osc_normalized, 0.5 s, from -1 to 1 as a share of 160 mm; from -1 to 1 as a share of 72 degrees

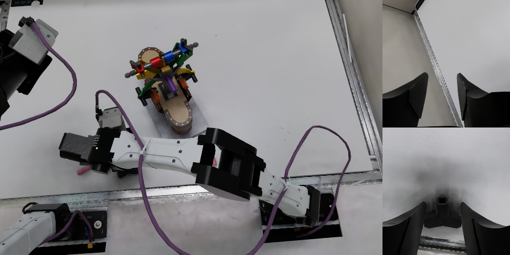R 170 152 20, 40 6 -92, 18 -98 1, 50. L 346 333 255, 82 6 -57, -37 -69 -62, 44. Camera -30 -28 804, 33 -1 -94, -7 -100 -1

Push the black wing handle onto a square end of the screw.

[0.001, 0.007, 0.017, -0.002, 0.001, 0.002, 1.00, 0.000, 0.000, 0.000, 0.000, 0.000, 0.000, -0.02]
